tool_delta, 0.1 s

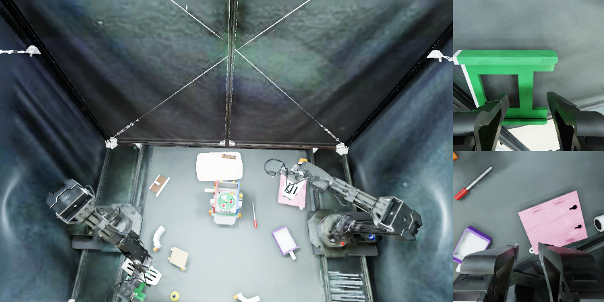R 291 1083 353, 1 100 -1, 53 0 85, 23. L -305 1210 13, -15 92 -36, 91 -1 -42, 44. Camera 1254, 2 90 44, 100 -2 0

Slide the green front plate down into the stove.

R500500500500500500501 L501492515502500500501
